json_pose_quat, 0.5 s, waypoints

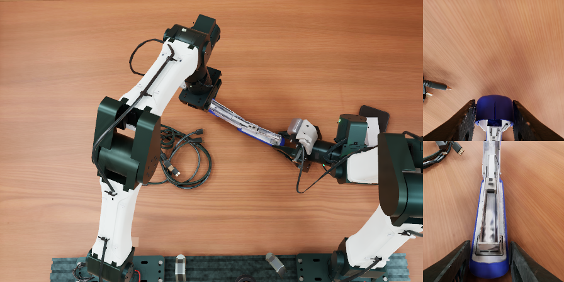R 310 -136 13, 41 79 -45, 89 -46 0, 34. L 402 47 58, -8 -17 -98, 89 -46 1, 30. Camera 20 24 888, 32 2 -95, -1 -100 -2
{"right": {"position": [0.310, -0.136, 0.013], "rotation": [0.271, -0.729, -0.441, -0.448], "gripper": 0.034}, "left": {"position": [0.402, 0.047, 0.058], "rotation": [0.053, 0.850, 0.518, -0.081], "gripper": 0.030}}

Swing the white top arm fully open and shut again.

{"right": {"position": [0.307, -0.136, 0.011], "rotation": [0.271, -0.732, -0.440, -0.445], "gripper": 0.000}, "left": {"position": [0.401, 0.052, 0.033], "rotation": [0.042, 0.849, 0.520, -0.089], "gripper": 0.026}}
